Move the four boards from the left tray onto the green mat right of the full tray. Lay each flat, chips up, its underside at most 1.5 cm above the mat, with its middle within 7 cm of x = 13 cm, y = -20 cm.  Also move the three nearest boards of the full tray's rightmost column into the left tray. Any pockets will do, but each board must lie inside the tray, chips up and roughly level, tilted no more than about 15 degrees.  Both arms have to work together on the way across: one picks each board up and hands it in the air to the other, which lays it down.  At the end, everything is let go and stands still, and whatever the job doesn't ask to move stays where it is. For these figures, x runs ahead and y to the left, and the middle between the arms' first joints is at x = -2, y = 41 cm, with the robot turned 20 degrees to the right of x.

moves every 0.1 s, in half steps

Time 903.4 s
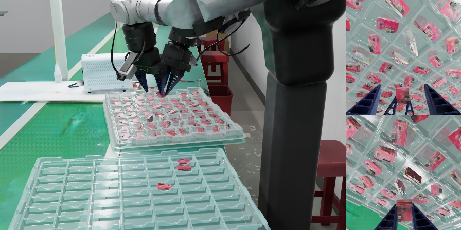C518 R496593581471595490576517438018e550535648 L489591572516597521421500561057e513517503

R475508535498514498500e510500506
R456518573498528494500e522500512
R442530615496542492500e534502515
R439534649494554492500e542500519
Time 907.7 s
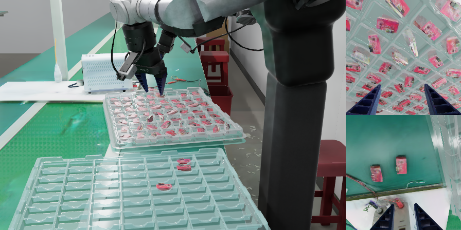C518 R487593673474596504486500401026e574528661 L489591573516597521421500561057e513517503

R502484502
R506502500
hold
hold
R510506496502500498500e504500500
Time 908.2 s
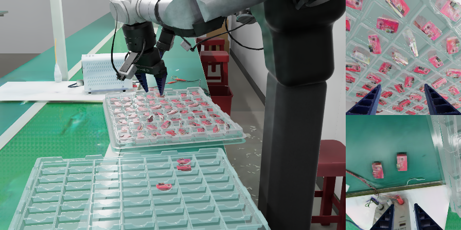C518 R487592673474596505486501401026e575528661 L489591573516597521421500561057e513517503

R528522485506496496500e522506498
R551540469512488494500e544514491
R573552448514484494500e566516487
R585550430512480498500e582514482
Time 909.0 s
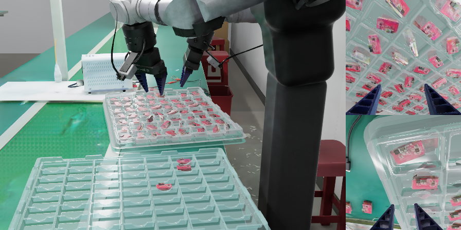C518 R513604650473595513506515401026e600531655 L489591573516597521421500561057e513517503

R535496453498494504500e538494487
R514498480e516496496
R504500494
hold
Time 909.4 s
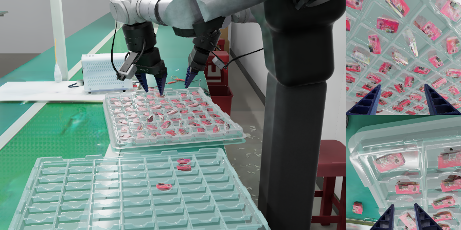C518 R516604645471595511507514401026e604530654 L489591573516597521421500561057e513517503

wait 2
R500516502498500498494
R500534506494500498494
R500536506
R500530506
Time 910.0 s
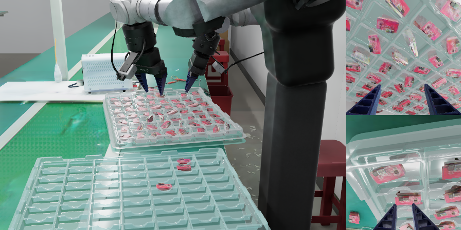C518 R516610646472596509507511401021e604531653 L489591573516597521421500561057e513517503

R498520502
R498514502
R498506500500498500487
R498502500500498500487
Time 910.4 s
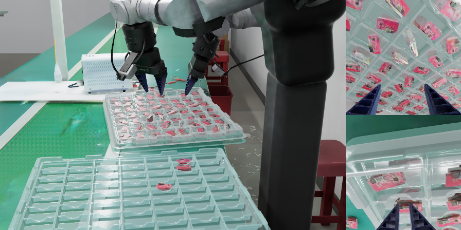C518 R516612646472596509508511401013e604532652 L489591573516597521421500561057e513517503

R498500500500500500494
hold
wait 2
R498480500
R500460500
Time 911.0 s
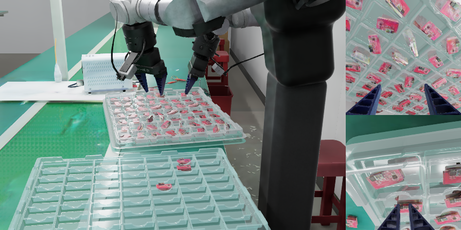C518 R516610646472596508507511401013e604531653 L489591573516597521421500561057e513517503

R498446502
R500446502
R498468502
R500490502
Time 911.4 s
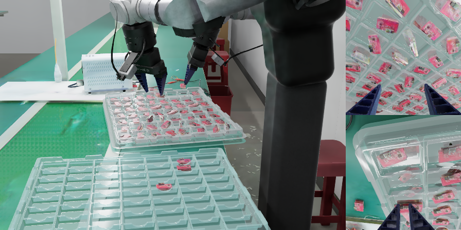C518 R516602646472596509508511401013e604528655 L489591573516597521421500561057e513517503

hold
hold
hold
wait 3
R494500492500498500490e496504500
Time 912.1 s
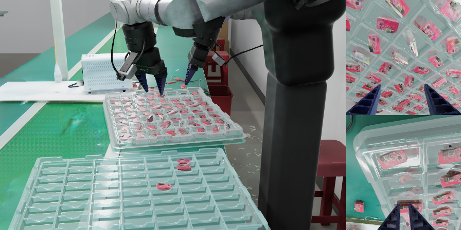C518 R516602646472596509508511401013e603528655 L489591573516597521421500561057e513517503

R483502470496492500490e482512500
R465506437490484500504e462524501
R452506409486478500500e442534499
R446504385486470498500e426538496
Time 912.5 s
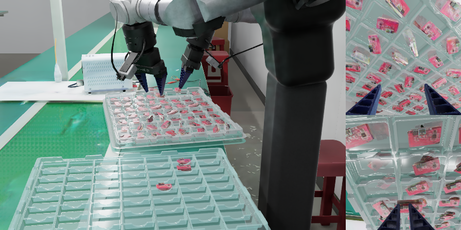C518 R509603632472596499520505402012e595532655 L489591573516597521421500561057e513517503

R443498369486464498490e410538494
R443490361486458500490e400532490
R451482361490454500504e394526486
R459478367496452498500e388518482
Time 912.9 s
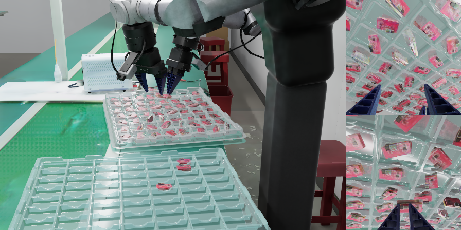C518 R500600604476596483549497413013e576538653 L489591573516597521421500561057e513517503

R467474379500452500490e390508478
R476472396502454502490e400498478
R484476416506460500504e412490478
R489480436508466500500e424488480
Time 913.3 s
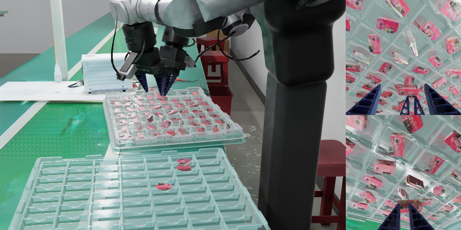C518 R495595585482596479573499432013e557538649 L489591573516597521421500561057e513517503

R493484454506474502490e446488483
R497490474504484502490e470492491
R500496490502494500504e488496496
hold
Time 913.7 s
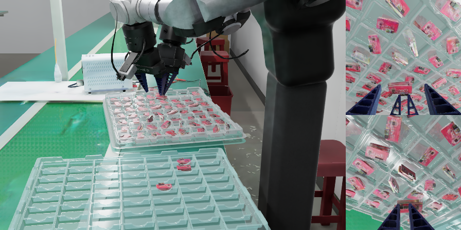C518 R495593580483596480579501439013e550536648 L489591573516597521421500561057e513517503

R498502498500500500490
hold
R500500498500500500504
hold
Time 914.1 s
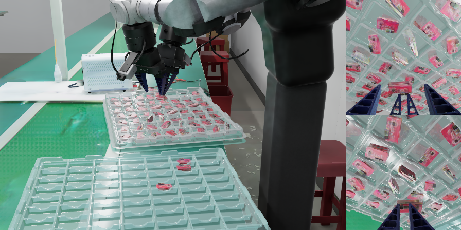C518 R495594580484597480579501439013e550536647 L489591573516597521421500561057e513517503

R498500498500500500490
L514516514498500496488
R498500498500500500504 L527528523496500494488
L531530525496502496493
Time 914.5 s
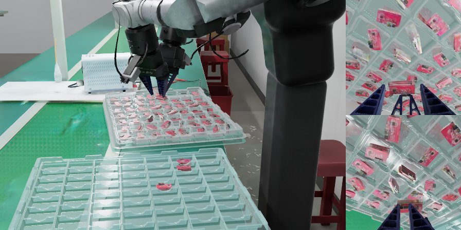C518 R495594580484597480579501439013e550536647 L492594576518596519421503562046e514518507

R500500498500500500490 L514518514
L506508506498500498482
R500500500500500500504 L500504500500500498482
L500500500500500500490
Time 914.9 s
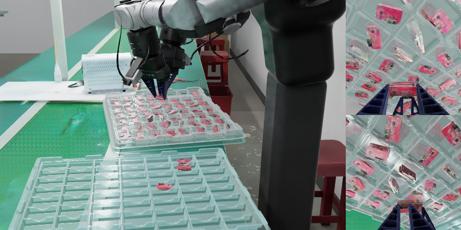C518 R495594580483597480579501439012e550536647 L493596577519596518421504562036e515519509

R500500498500498500490 L502500502500500500492
L502500502500500500492
R500500500500500500504 L500502500500500500492
R500500500500500500514 L502500500
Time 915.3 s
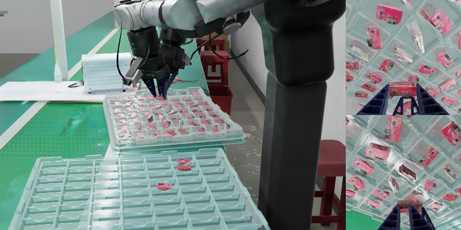C518 R495594580483597480579501439014e550536647 L493596577519596518421504562036e515519509

R500500500500500500510 L502500502
R500500500500500500505
hold
hold
hold
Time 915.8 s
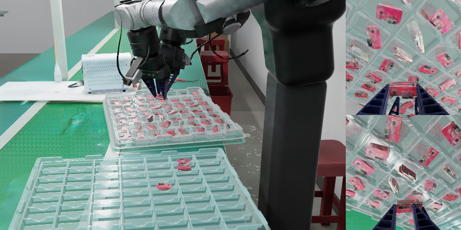C518 R495594580484597480579501439022e550536648 L493596577519596518421504562036e515519509

R508494508500500500537
R512490514500500500537
R514490518500500500524 Le494488496
R512492516500500500506 Le494486496
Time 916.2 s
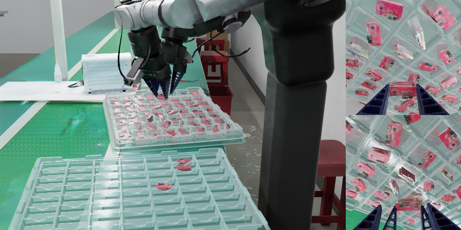C518 R497592582483597480579501439057e552535650 L494595577520596519422504562036e514518509

R508494512 L494502494
R506496510 L498500498
R508496510 L498500498
R508494510
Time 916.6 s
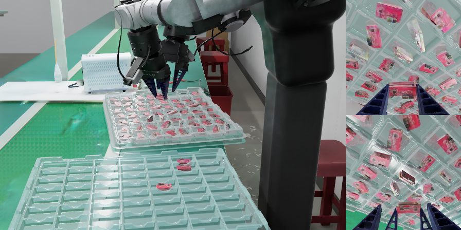C518 R498591584483597480579501439058e553534651 L494596577519596518422504562036e514517509

R508494508
R506496506
R504498504
Le496490498
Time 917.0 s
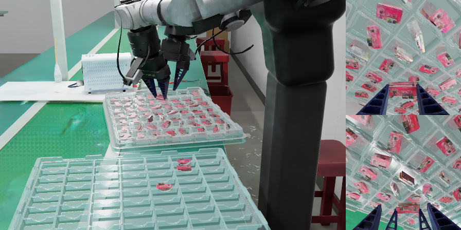C518 R499590585483597480579501439058e554533652 L494596577520596518421504562036e514517509

Le496490498
L496500498
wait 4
L500500498e500500498
L498502494500506502490e498500494
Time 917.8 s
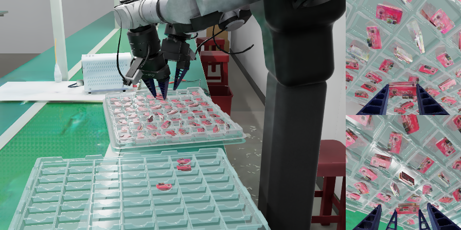C518 R499590585483597480579501439058e554533652 L493596576519597518422504562036e513516508

L496504486500512504490e498502488
L491506476500516506490e498502482
L491508468500520506490e495504476
L491510462500526508490e495504472
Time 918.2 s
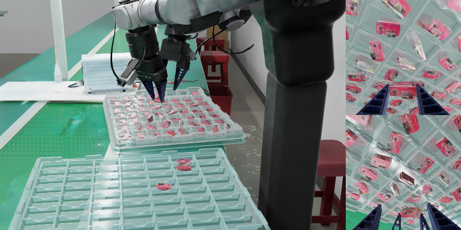C518 R499590585483597480579501439058e554533652 L491597572517597516431500572036e513516505

L489510456500530510490e495504468
L489512450500534510490e495506464
L489514444500538510490e497506462
L491514438498540510490e497504458
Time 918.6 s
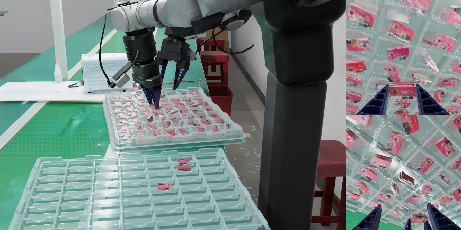C518 R499590585483597480579501439058e554533652 L489599561513598513452495588036e512517498

L491514432498544510490e499504456
L493516430498546510490e501504454
L494516426496548508490e501504454
L496516424496552508490e503504454
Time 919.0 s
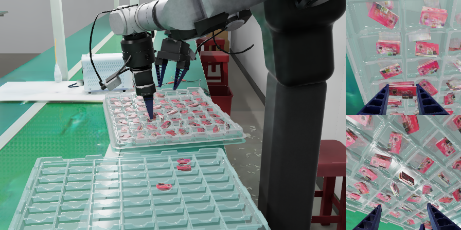C518 R499590585483597480579501439058e554533652 L486602546509599507486494599036e512517488

L496514422496552508490e505502450
L500514418494552506490e507502450
L504514418494554504490e509502450
L508514416494556502490e511500450
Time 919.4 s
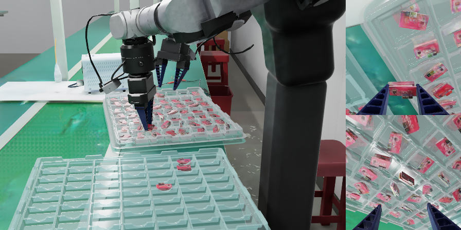C518 R499590585483597480579501439058e554533652 L486605530506600501527498596036e513518478

L510512416492556502490e513500450
L510510418492554502490e513498452
L514508422492552498490e515498454
L514506422492552498490e515496456
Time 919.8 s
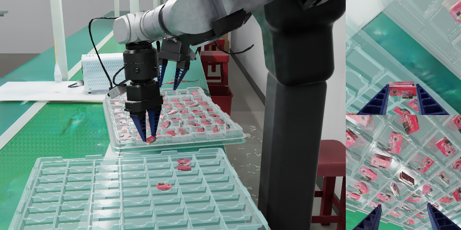C518 R499590585483597480579501439058e554533652 L487606513504600493562503578036e516517468

L516506426492552496490e517496456
L519504430492550496490e517496460
L521504434492546494490e517494462
L521502438492542494490e517494464
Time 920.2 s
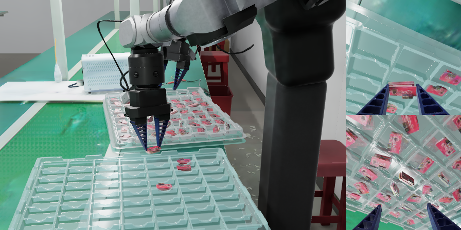C518 R499590585483597480579501439058e554533652 L490607498503599486586504551036e520516460

L521500442492540494490e517494468
L521500448494538494490e517494470
L519500454494532494490e515494474
L517500460494528494490e512494480
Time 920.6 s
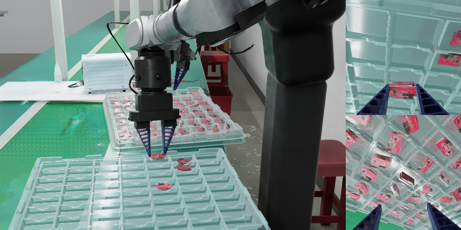C518 R499590585483597480579501439058e554533652 L494607488503598481596502527036e523514454

L513498468496524494490e510496484
L511498474496520494490e510496486
L510500480496514496490e506498490
L506500488498508498490e504498494
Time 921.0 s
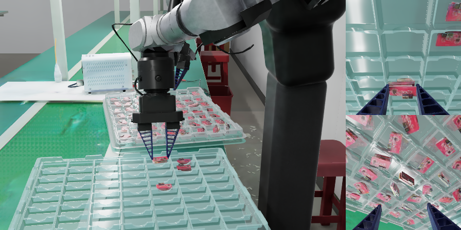C518 R499590585483597480579501439058e554533652 L496606483503597478599500514036e524513451

L504500494e504500496
hold
hold
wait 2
L502528500
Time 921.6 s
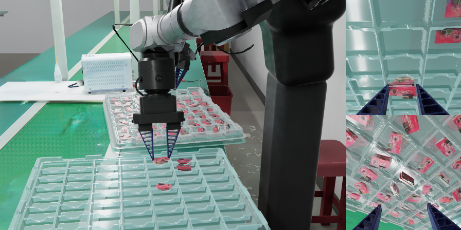C518 R499590585483597480579501439058e554533652 L496607483503597478599500513036e525514451

L504550500
L508554498498500500490
L504532496
L502522498
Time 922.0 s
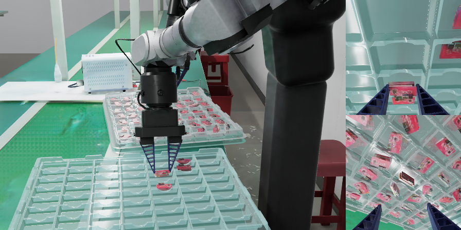C518 R499590585483597480579501439058e554533652 L496615483503597477599500513036e525518453

L500522498
L502516500500498500514
L502506500500500500505
hold
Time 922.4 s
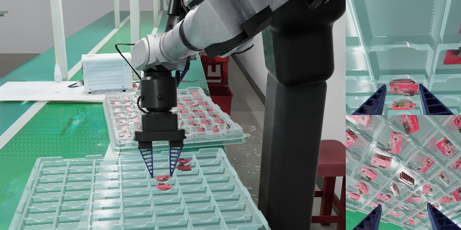C518 R499590585483597480579501439058e554533652 L496618483503597477599500513042e525519454

hold
hold
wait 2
L500476500
L500452500
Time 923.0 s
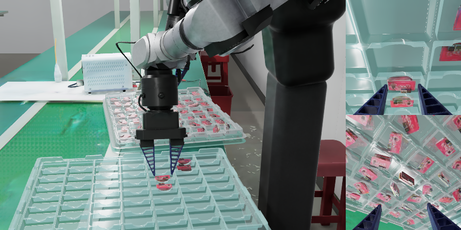C518 R499590585483597480579501439058e554533652 L497615483503597477599500513041e525519453

L494464500
L496488502
hold
hold
L518500520506500500500e508510494
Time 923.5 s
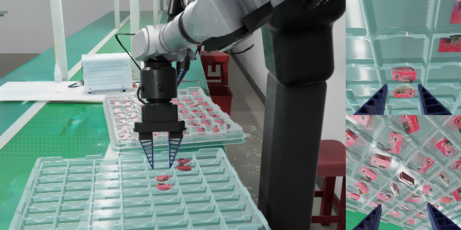C518 R499590585483597480579501439058e554533652 L497612484502597478599501513041e526517451

L553500563520502500500e532528481
L578492590530504501500e549542471
L564486573526502503500e545534473
L529490531514500502500e524514485
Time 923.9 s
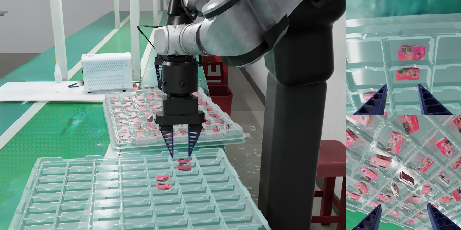C518 R499590585483597480579501439058e554533652 L508611497501600493599500511041e532523448

L504496506
hold
hold
hold
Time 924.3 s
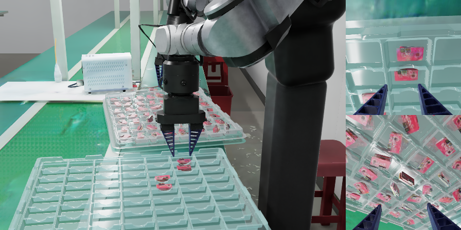C518 R499590585483597480579501439058e554533652 L509610498501600495599500511041e533523447

L500512500500500500479
L500526500498500500479
L502532498498500500489
L502528498
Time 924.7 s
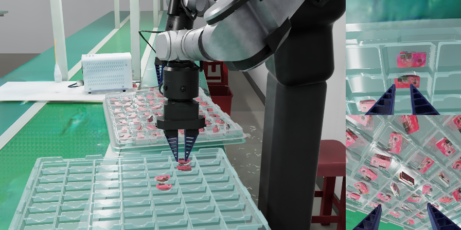C518 R499590585483597480579501439058e554533652 L509615498500600494599501511020e534525448

L502520496
L502514498
L500508500500500500487
L500504500500500500487
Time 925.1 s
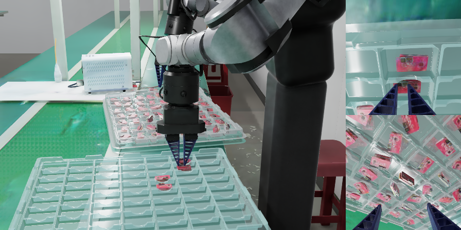C518 R499590585483597480579501439058e554533652 L509617497500600494599501511014e534526448

L502502500500500500493
L502502500500500500495
L502502500500500500495
L500502500500500500495
L500478500
L502452500
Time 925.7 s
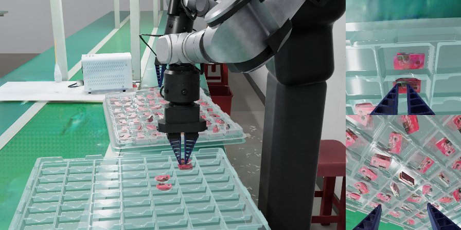C518 R499590585483597480579501439058e554533652 L509614497501600494599500511013e534525448

L496436500
L494436500
L494462500
L496486502
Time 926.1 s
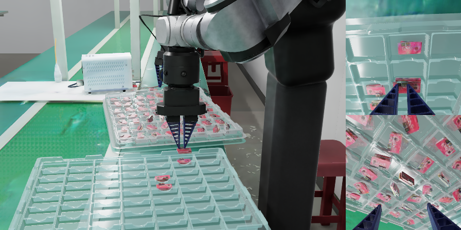C518 R499590585483597480579501439058e554533652 L509605497500600495599501511013e533521446

hold
hold
hold
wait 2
L498500502500498500490e498500502
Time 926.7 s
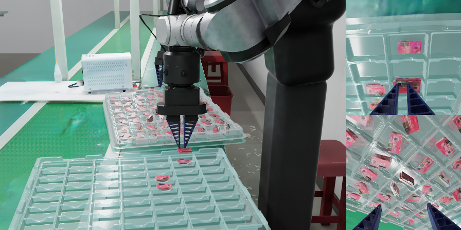C518 R499590585483597480579501439058e554533652 L509605497500600494599501512013e533521446

L494500506500494500490e496502506
L490502512502488500490e492504510
L484502518502480502490e490506512
L477500525504474504490e488508518
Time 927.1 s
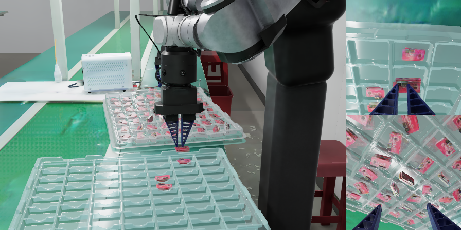C518 R499590585483597480579501439058e554533652 L507605501500600496597501523013e531522449

L473500531504472502490e484508522
L471500537504466502490e483510526
L469500543506460502490e481510530
L467498545506458502490e481508532
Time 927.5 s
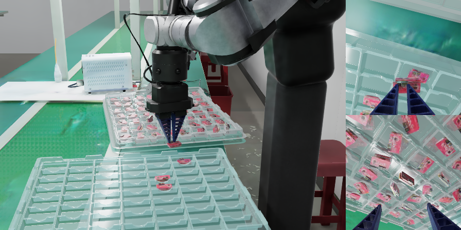C518 R499590585483597480579501439058e554533652 L502605507500600499590501544013e528524453

L465498551506454502490e479508536
L465496557508450500490e479510540
L467494561508448500490e479508542
L467494565508446498490e479506546
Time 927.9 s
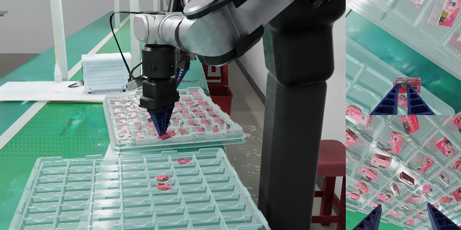C518 R499590585483597480579501439058e554533652 L495604521499600504564497577013e523526463

L469492569508446496490e479506550
L471490569508444496490e479504550
L475490571508444494490e481502552
L477490570508444492490e483500554
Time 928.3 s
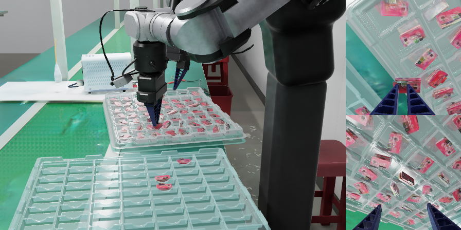C518 R499590585483597480579501439058e554533652 L490602536500600510527491596013e519526474

L482486572506442490490e483500556
L486486572506444488490e485498556
L489486570506446488490e489496556
L493488566504446488490e491496554
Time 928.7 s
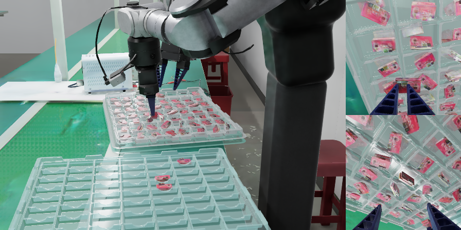C518 R499590585483597480579501439058e554533652 L488600550504599514485486598013e516526485

L497486568502450486490e493494554
L501486566502452486490e493492554
L503486560502454486490e497492548
L505490554500456486490e499494546
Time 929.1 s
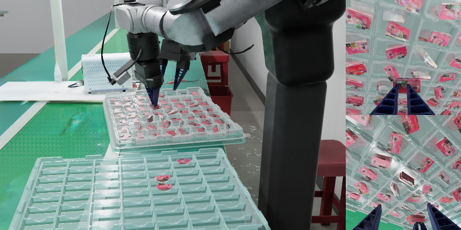C518 R499590585483597480579501439058e554533652 L489597564509598518450489586013e515525495

L507490552500460486490e499492544
L509490548500464486490e501492540
L507490540498468488490e503492536
L509492536498472490490e503494530
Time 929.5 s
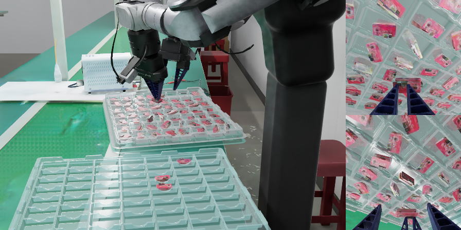C518 R499590585483597480579501439058e554533652 L491595573513597519429496571013e515524503

L509494530498478490490e503494524
L506496522500482492490e502496520
L504496516500486494490e502498512
L502498510500492498490e500498508
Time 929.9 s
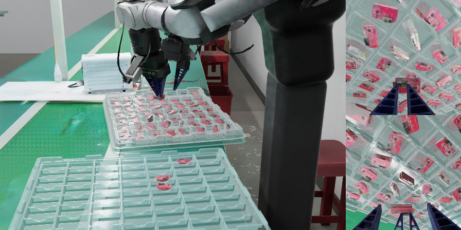C518 R499590585483597480579501439058e554533652 L493594577516597520421500562013e516523507

L500500504e500498504
hold
hold
hold
hold
